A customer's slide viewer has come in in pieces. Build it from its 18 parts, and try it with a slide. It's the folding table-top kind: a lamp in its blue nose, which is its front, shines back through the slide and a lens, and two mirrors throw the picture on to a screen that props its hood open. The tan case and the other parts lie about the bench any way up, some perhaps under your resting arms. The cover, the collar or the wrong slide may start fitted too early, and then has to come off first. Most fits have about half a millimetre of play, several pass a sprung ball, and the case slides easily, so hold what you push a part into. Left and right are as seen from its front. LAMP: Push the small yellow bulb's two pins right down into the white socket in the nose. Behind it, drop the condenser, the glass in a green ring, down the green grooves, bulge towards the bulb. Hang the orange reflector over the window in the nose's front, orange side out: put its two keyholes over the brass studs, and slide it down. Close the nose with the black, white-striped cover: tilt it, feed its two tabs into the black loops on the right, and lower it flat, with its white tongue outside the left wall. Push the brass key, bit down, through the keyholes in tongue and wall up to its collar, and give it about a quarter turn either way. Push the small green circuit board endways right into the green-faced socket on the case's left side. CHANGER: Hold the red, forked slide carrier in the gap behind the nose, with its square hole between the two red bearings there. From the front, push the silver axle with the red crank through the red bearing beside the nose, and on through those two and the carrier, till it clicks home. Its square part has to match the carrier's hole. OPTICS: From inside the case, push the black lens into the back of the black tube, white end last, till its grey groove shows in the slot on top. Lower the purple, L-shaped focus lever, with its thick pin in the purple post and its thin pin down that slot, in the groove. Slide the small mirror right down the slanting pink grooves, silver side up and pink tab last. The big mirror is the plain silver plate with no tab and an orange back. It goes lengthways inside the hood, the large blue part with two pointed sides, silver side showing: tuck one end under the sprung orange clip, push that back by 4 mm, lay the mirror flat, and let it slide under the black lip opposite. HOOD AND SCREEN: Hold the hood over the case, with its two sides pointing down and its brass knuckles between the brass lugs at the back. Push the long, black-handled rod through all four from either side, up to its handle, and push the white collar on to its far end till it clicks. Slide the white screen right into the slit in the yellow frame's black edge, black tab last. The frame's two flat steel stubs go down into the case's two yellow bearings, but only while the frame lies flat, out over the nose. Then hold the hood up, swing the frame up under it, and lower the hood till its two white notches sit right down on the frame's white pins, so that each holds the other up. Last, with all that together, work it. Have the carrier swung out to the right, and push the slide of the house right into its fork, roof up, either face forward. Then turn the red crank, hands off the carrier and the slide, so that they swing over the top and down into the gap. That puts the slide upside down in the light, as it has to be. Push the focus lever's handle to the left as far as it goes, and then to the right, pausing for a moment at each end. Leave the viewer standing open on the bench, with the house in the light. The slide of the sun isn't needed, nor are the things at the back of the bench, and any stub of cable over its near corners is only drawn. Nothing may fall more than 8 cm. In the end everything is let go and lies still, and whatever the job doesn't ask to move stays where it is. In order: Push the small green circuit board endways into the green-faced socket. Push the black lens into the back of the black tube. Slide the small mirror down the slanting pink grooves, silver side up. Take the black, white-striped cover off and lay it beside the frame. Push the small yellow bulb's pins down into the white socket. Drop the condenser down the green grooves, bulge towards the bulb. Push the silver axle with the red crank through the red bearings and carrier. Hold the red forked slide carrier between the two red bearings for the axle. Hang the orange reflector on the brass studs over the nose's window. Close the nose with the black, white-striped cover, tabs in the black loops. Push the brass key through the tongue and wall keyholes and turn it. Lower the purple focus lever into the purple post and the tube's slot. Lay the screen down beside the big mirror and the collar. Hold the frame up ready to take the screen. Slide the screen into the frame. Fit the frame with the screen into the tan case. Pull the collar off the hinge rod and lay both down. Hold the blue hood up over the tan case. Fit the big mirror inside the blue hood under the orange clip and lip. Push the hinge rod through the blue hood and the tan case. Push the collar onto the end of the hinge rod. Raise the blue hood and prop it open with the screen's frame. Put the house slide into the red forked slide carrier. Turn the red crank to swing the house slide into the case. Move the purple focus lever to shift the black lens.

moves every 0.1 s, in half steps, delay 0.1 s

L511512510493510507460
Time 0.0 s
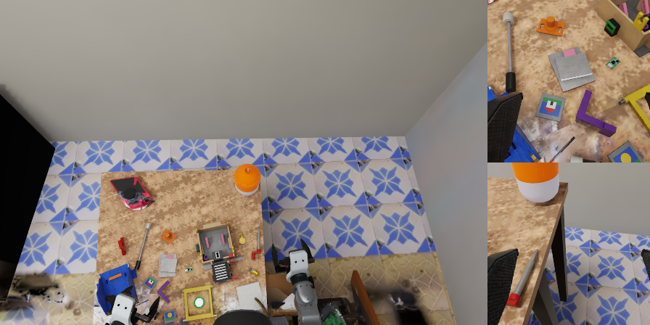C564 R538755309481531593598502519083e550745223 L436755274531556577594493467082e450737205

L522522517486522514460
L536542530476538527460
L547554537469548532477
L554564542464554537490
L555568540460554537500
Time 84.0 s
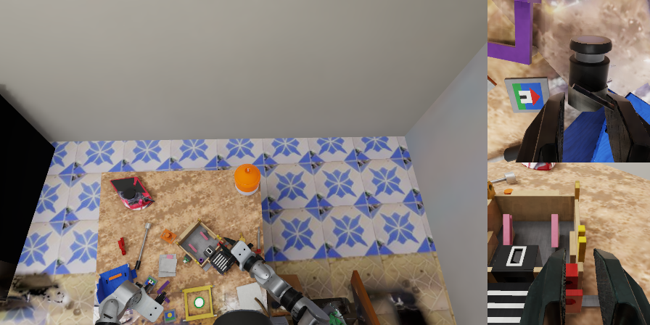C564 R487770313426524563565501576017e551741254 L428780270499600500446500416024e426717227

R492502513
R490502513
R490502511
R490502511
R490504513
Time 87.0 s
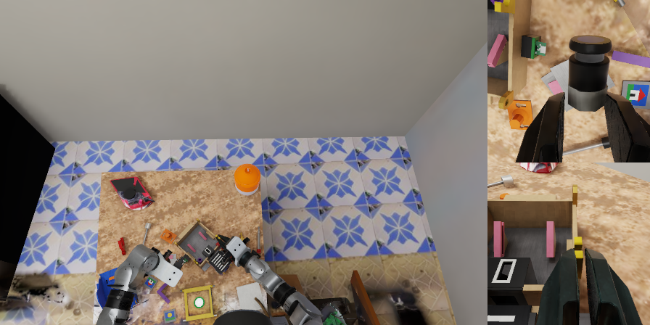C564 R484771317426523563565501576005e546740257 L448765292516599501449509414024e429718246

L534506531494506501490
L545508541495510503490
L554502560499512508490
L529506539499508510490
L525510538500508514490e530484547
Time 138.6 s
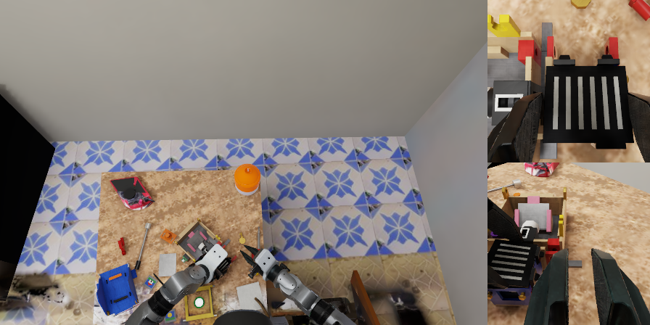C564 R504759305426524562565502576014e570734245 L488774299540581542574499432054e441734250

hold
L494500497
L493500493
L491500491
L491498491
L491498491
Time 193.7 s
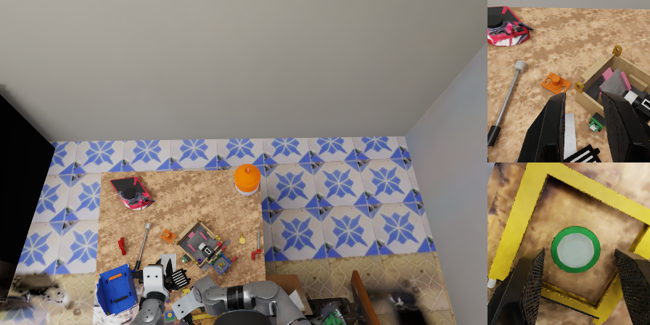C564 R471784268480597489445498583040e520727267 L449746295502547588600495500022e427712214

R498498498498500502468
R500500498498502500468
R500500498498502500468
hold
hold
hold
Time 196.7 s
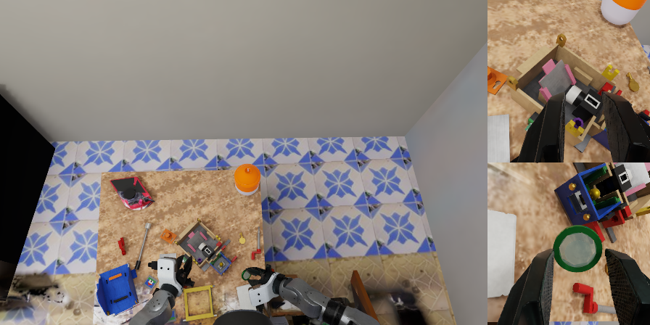C564 R509767287427560532482438576033e578724248 L467753299531549582593469483022e428720222

R510494503506496499490 L644552467468552455500
R504498501 L632544457469552463500
R504498499500498500469 L620536453470552469500
R504498501500500500489 L596530449473546480500
R504498501 L580526451476542484500e527526536
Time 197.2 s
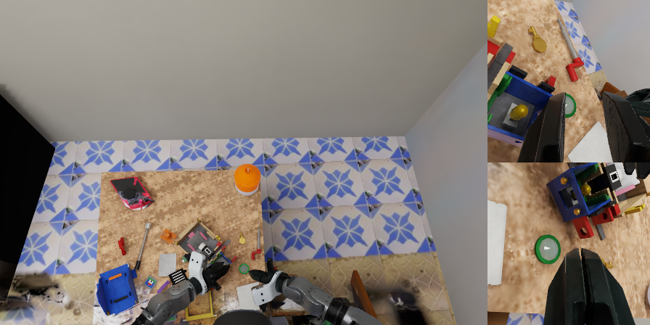C564 R510766288426558533481434573000e579723248 L495761293570547553570440461022e433730234

R500500500 L500500500500500500500
L500500500500500500500
L495492505
L516492498501506496500
L509498495
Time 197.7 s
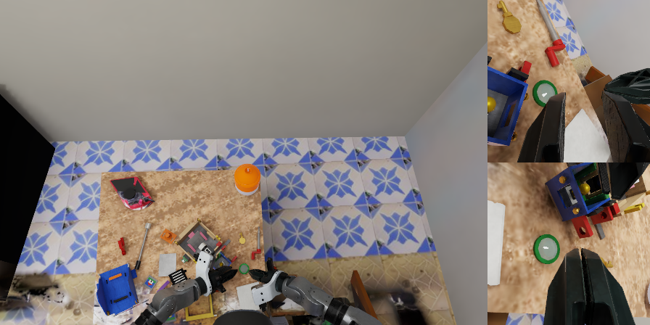C564 R510766288426558533481434573000e579723248 L499763291575548545565436460022e435732236

L508496497
L508496499
L508496499
L508496499
L506496499
R501512506480502499540 L506496499
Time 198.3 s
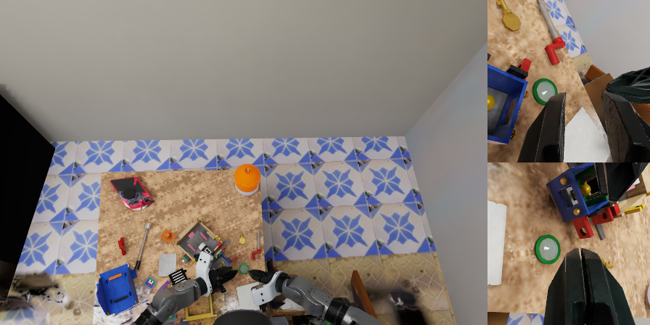C564 R510766288426558533481434573000e578723248 L499763291575548545565436460022e435732236

R502524512460506500540 L504496499
R503538519437512499536 L506496499
R507546523425516499516 L504496499
R506548525421518499505 L504496499
R510548526423518499500 L504496499
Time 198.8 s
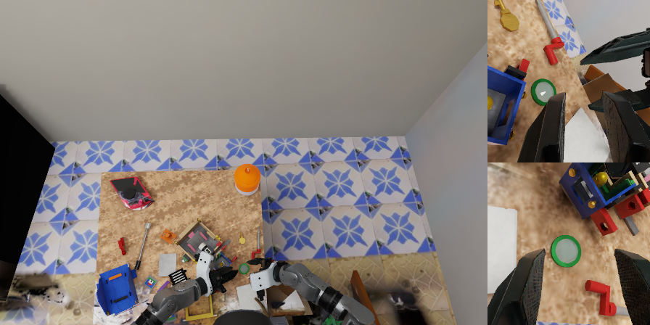C564 R509772291427567514484464592046e574725254 L499763291576548545565435460022e435732236

R509538520439516499500 L504496499
R510528516454514497500 L504496499
R509516509474508498500 L504496499
R505506507486504500500 L504496499
R503500505 L504496499
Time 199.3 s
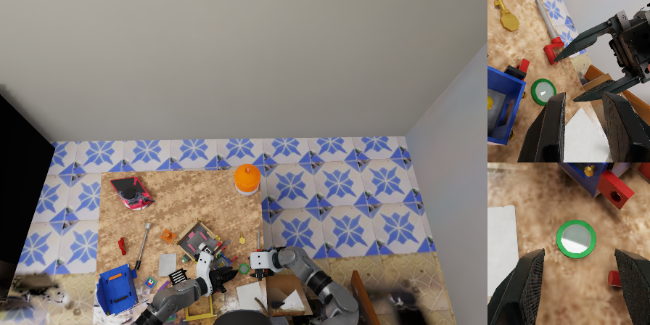C564 R511778294429570495492499600046e567728261 L499763291576548545565435460022e435732236

R497496504 L504496499
R495496503
R497496506
R495496505
R495496505
R492500503502502502500
R490504503501504504500
R488506502501504504500
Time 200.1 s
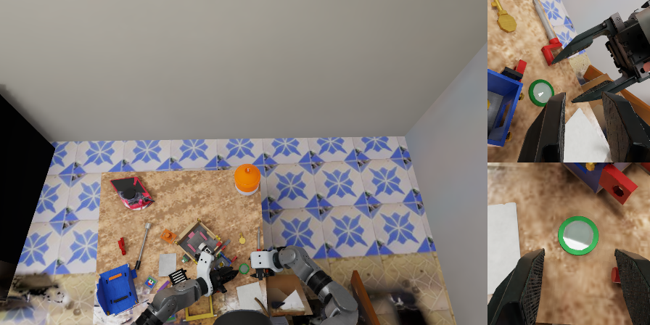C564 R511779294429570494492501600046e566728261 L500763291576547545564435459022e435732236

R486508500501504504500
R488512502
R488512502501504504500
R488512502
R490512503
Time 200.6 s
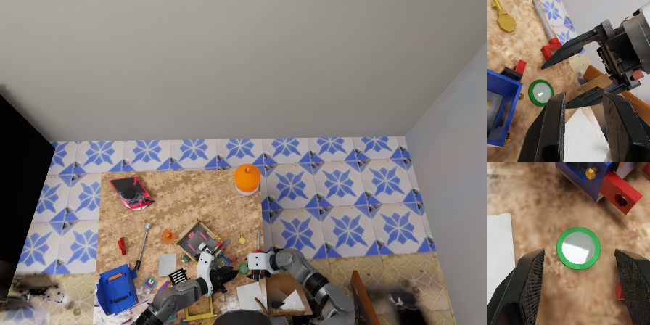C564 R508781293427568496494499600046e565730261 L500763291576547545564435459022e435732236

R488512502
R490512503
R488512502
R487510504
R491504505
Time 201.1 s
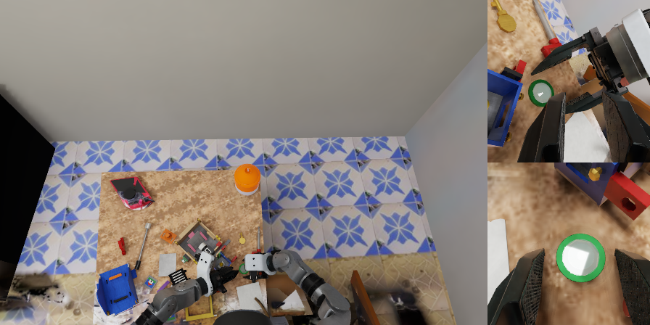C564 R505784293427568497495500600046e563731261 L500763291576547545564435459022e435732236

R497500506
hold
hold
hold
hold
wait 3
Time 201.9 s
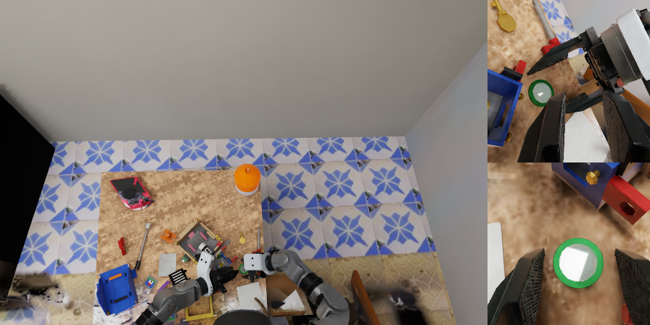C564 R505784294426568497495499600047e562732261 L500763291576547545564435459022e435732236

R498502500
R498504500
R500504500
hold
R500504498
hold
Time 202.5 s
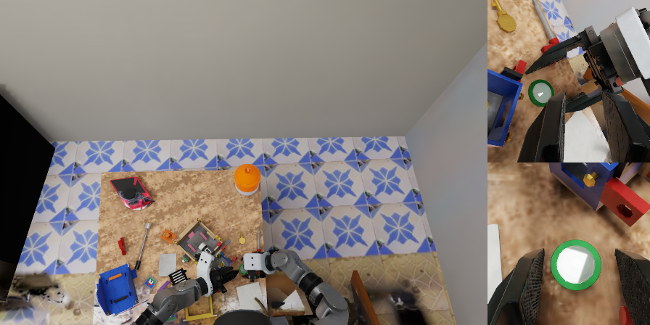C564 R504784294426567497495499600047e561732261 L500763291576547545564435459022e435732236

R500504498
R502504498498500498460
R502502498498500498460
R504502501498500498467
R504502501498502498468
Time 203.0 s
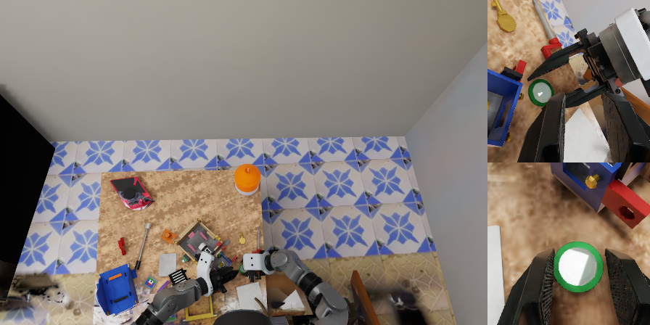C564 R504784294426567496494499600033e561732262 L500763291576547545564435459022e435732236

R502502498498502498468
R502502498500500498468
R504504499
R504504499
R504504499
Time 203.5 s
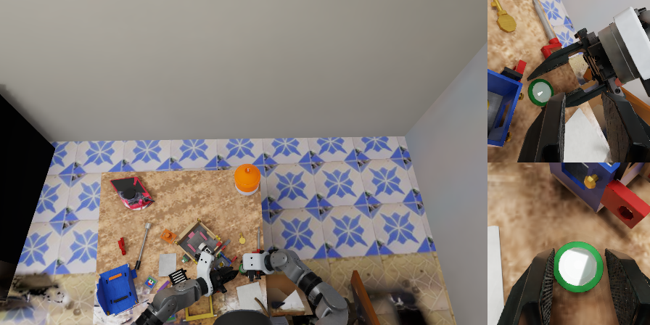C564 R504784294426568497495499600033e561732262 L500763291576547545564435459022e435732236

R504504499
R500500500
hold
hold
hold
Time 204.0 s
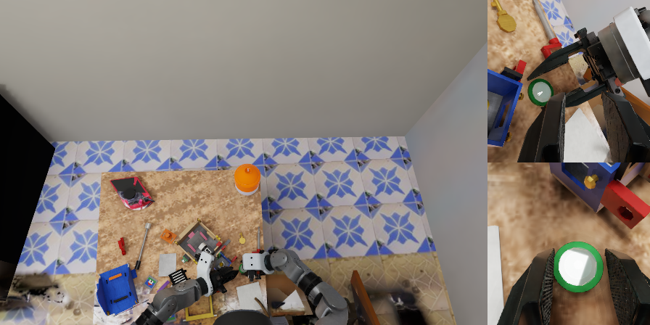C564 R504784294427568496494499600033e561732262 L500763291576547545564435459022e435732236

hold
hold
hold
hold
R500500500500500502514
R500500500500500502508
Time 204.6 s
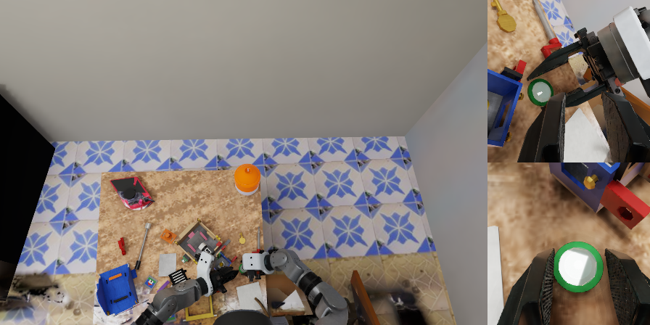C564 R504784294427568496495499600033e561732262 L500763291576547545564435459022e435732236

R500500500500500502506
hold
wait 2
R506500499
R512500500
R512500500
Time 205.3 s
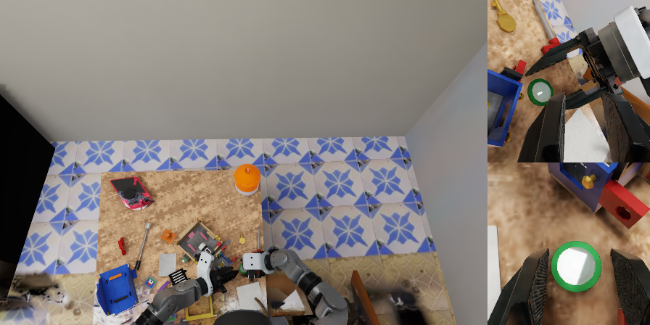C564 R504784294426568497494499600041e561732262 L500763291576547545564435459022e435732236

R508500501
hold
hold
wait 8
R500500500500500500460
R500502500500500500460
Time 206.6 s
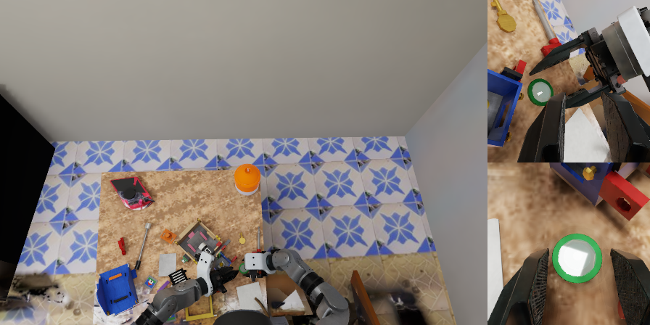C564 R505784294426568496494499600037e562732261 L500763291576547545564435459022e435732236

R500500500502500500468
R500500500502500500468
R500500500500500498468
hold
hold
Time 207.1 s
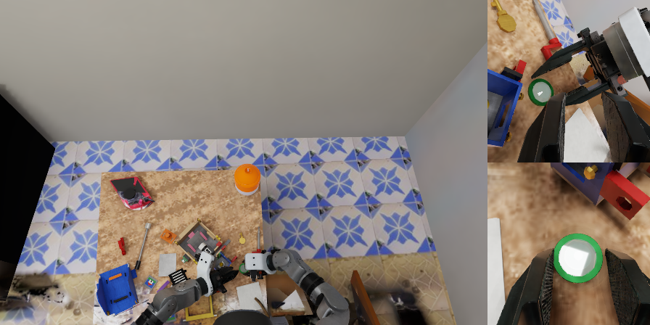C564 R505784294426567497495499600033e562732261 L500763291576547545564435459022e435732236

hold
hold
hold
hold
hold
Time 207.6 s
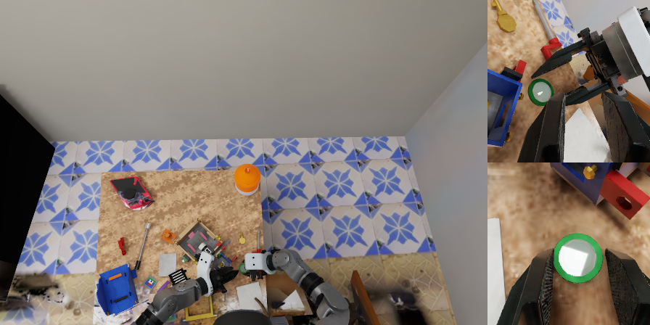C564 R505784294427568497495499600033e562731261 L500763291576547545564435459022e435732236

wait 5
R500484498
R501468496502500502490
R500454486516494514490
R495448477530488527490
R496448469547482535490
R492446469557478539490
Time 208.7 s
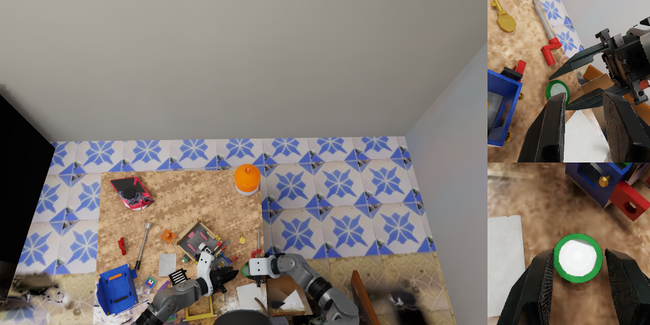C564 R508779291423564500492489599033e568730257 L500763291576547545564435459022e435732236

R493446465560476543490
R495446463560476543490
R501452464555478538490
R505458466550480534490
R504468472539484526490
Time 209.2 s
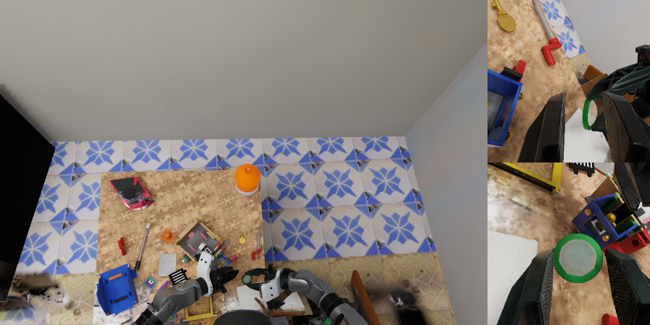C564 R508770283408538508485447584033e573731249 L500763291576547545564435459022e435732236

R503476476527488520490
R502486486514494514490 L506494487505500493500
R501492492505498509490 L514486474512500486500
R501496496 L519488452524498471500
R500496498 L521494442536496463500
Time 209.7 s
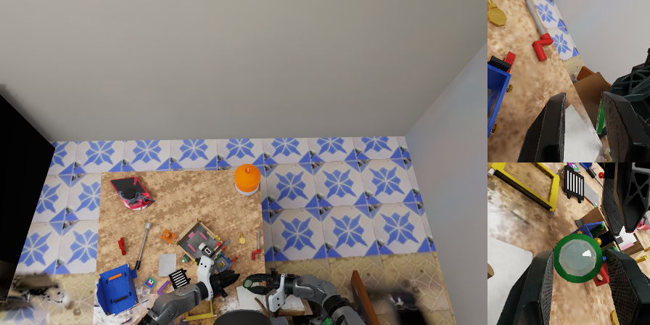C564 R508767280404528507486433573033e572731247 L501762287579541546560432458022e436733232

L516510446535494465500
L513520455534496473500
L509526465523498483500
L509528467516500488500
L507518477507502495500
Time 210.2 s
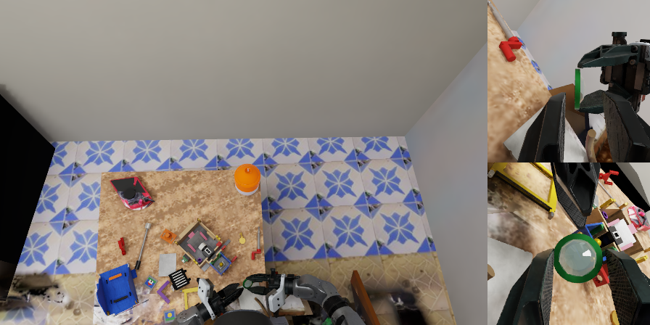C564 R508766280404527507486433573033e572731247 L504764279582512556547430446022e443737217

L507512483
L504506486
L504506486
L504506486
L504506486
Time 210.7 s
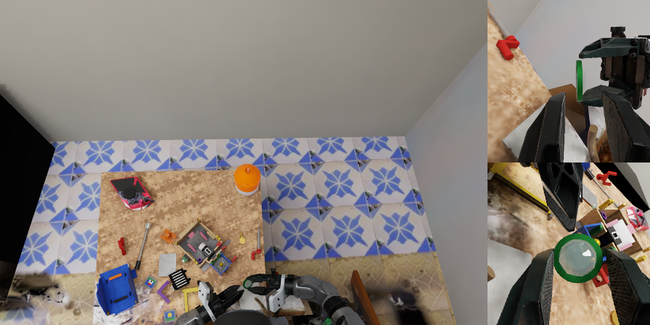C564 R508766280404526507487433573033e572731247 L504765278582509556546431444022e444738216

L504506486
L504506486
L504506488
L504506488
L503506490
L503506490
L503506490
L503504492
L503504492
L503502494
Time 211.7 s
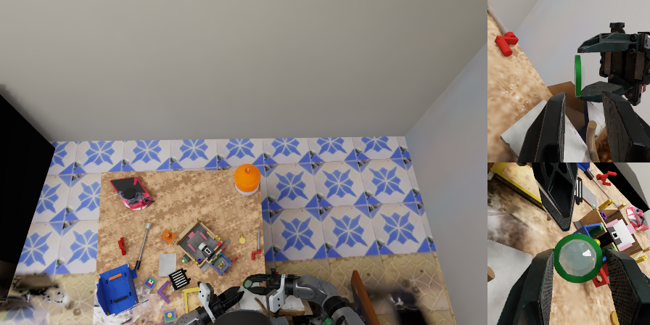C564 R508766280404526507487433573033e572731247 L505766277582509556546431444022e444738216

L503502494
L503502494
L503502496
L503502496
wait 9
L502498498
L505498497500502498500
L505498497
L504496499
hold
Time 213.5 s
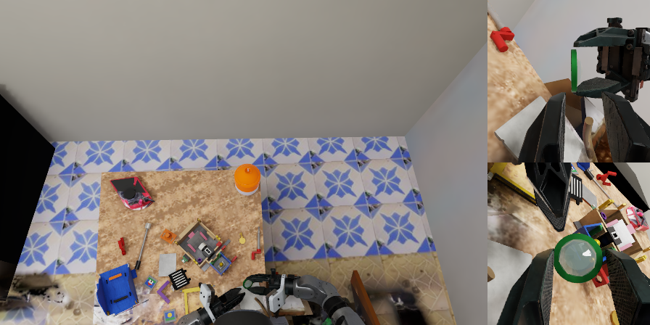C564 R508766280404526507487433573033e572731247 L505766276583509555545430444022e444738216

hold
L495500503500498502500
L491500505
L489500506500496502500
L491498507
L495498505
L497498504
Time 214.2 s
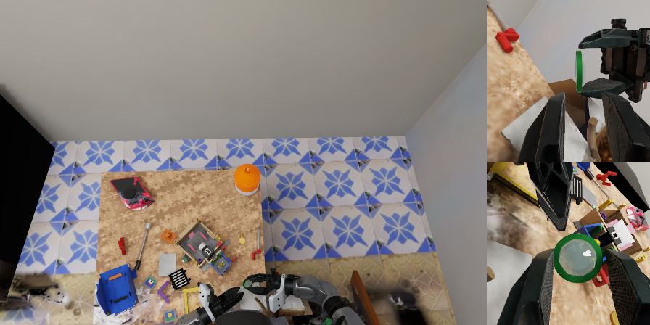C564 R508766280404526507487433573033e572731247 L505766276582510556546431444022e444738216

L498498502
L498498502
L498498502
L498498502
L498498502
L498498502
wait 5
L504498503
L507498507
L509498509498500500500
L511496510
L511498508
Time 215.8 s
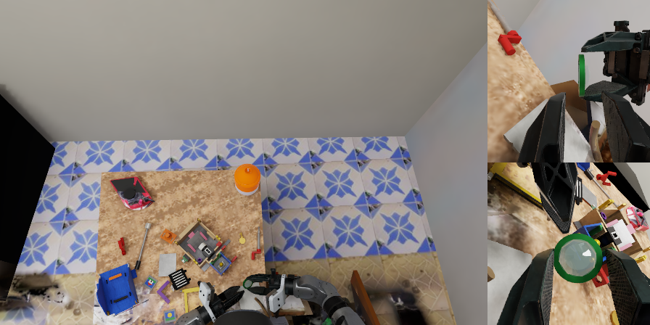C564 R508766280404526507487433573033e572731247 L505766277582511556547431445022e444738216

L513498508
L515498508
L513500508
L513502508
L513504508
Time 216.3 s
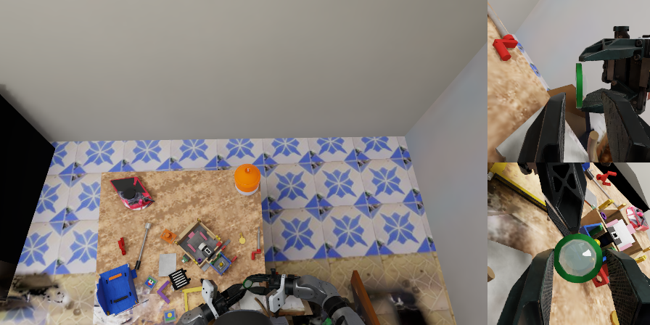C564 R508766280404526507487433573033e572731247 L507766279582511556547431445022e445739218

L513504508
L513504506
L513504506
L513504506
L515504506
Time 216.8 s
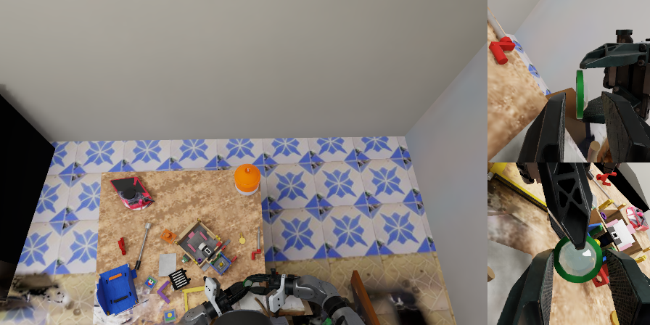C564 R508766280404526507487433573033e572731247 L509766281582510556546430445022e447741219

L513504506
L510504503
L506504501
L504502501500502502477
L504502501500502502477
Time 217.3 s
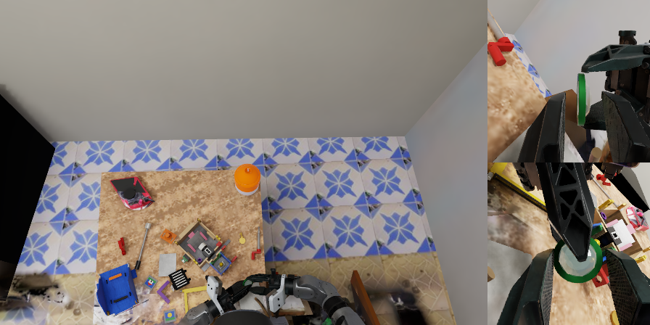C564 R508766280404526507487433573033e572731247 L510766281582511557546430446016e447741220

L504500501500502500489
L506500499500502500492
L506500499500502500492
L506500499500502500492
L504500501
L504500499
L504500499
L504500499
L504500499
L504500499
L504500499
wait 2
R500498500
R500498500500500500514
R500498500500500502512
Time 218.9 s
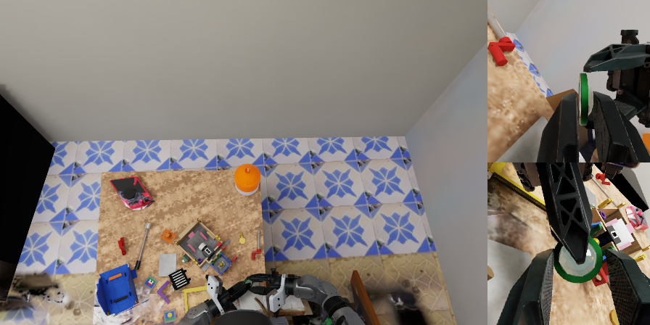C564 R508766280404526508488433573033e572731247 L510766282582511556547430446008e447742220

R500498500500500502510
L495498503
L495498503
L495498503
R510496499 L495500503
R520494499 L495500503
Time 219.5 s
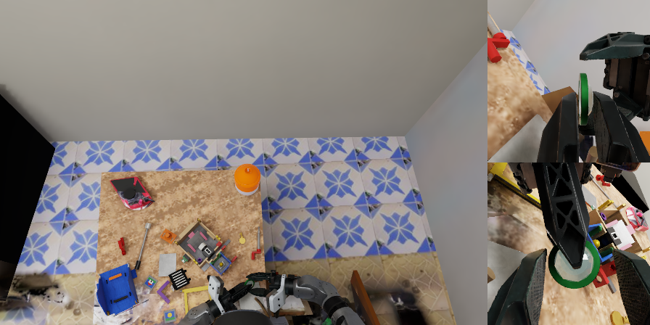C564 R508766280404526507488433574044e573731247 L511766281583511555546429446008e448742220

R529492498 L497500504
R528492500
R524494500
R520494501
R520496501
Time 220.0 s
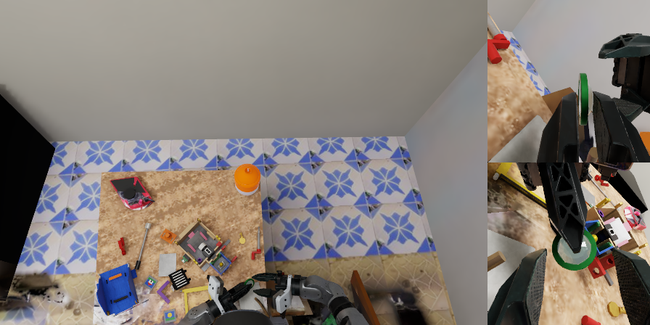C564 R513765279404525507488433574044e574729246 L511766281583511555546430446008e448742220

R520496501
R520496499
R518498501
R512498502
R508500503
